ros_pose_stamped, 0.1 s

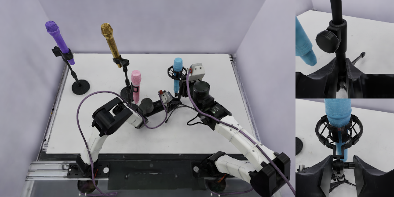R 340 -156 268, 95 19 -24, 20 -98 0, 36. L 331 -149 113, 39 -91 11, -92 -39 0, 14. Camera -162 14 960, 51 0 -86, 0 -100 0
right_pose: {position: {x: 0.3404, y: -0.1563, z: 0.2676}, orientation: {x: -0.783, y: -0.077, z: -0.614, w: 0.064}}
right_gripper: {position: 0.0361}
left_pose: {position: {x: 0.3311, y: -0.1491, z: 0.1134}, orientation: {x: 0.554, y: -0.368, z: 0.624, w: 0.410}}
left_gripper: {position: 0.0136}

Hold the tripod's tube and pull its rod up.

right_pose: {position: {x: 0.3408, y: -0.1542, z: 0.2678}, orientation: {x: -0.781, y: -0.086, z: -0.615, w: 0.063}}
right_gripper: {position: 0.0000}
left_pose: {position: {x: 0.3291, y: -0.1490, z: 0.1026}, orientation: {x: 0.567, y: -0.373, z: 0.613, w: 0.405}}
left_gripper: {position: 0.0000}
